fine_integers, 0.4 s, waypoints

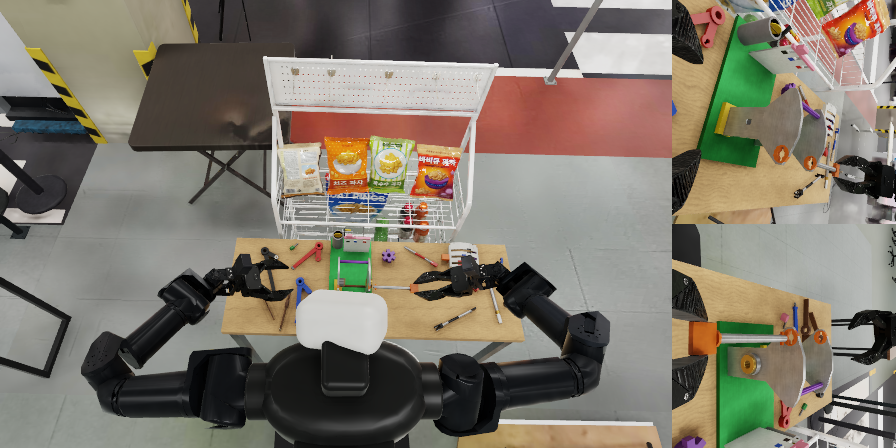R 352 -247 149, 3 86 -50, 100 -3 1, 30. L 384 152 147, 24 -85 -47, -96 -28 0, 79. Camera -112 20 1347, 50 -1 -86, 0 -100 1
35227,-24720,14851,-16139,-15670,-9363,2973,38371,15156,14729,18079,-13595,10849,7943

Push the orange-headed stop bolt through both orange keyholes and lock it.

35227,-24520,15051,-15939,-15787,-9487,0,38444,15101,14767,18072,-13601,10845,7969
